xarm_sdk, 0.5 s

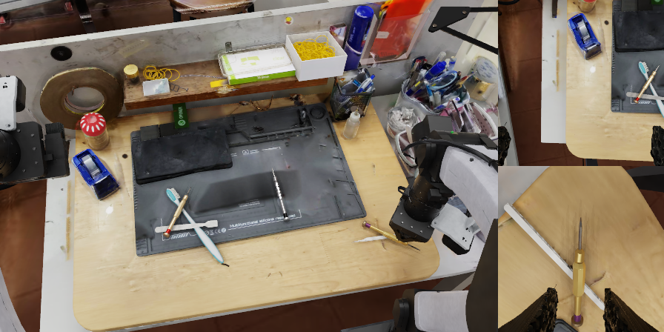R 177 -293 60, -2 -1 -100, -74 67 1, 33. L 273 285 313, 47 0 -89, 0 -100 0, 94. Camera -105 56 813, 53 -11 -84, -19 -98 0
right.set_servo_cartesian([177.2, -293.4, 59.9, 179.4, -1.2, -132.3])
right.set_gripper_position(294)
left.set_servo_cartesian([272.9, 284.9, 313.1, -179.7, -27.7, -0.2])
left.set_gripper_position(850)

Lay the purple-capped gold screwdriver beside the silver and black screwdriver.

right.set_servo_cartesian([181.1, -294.0, 48.0, 179.1, -0.6, -132.4])
right.set_gripper_position(291)
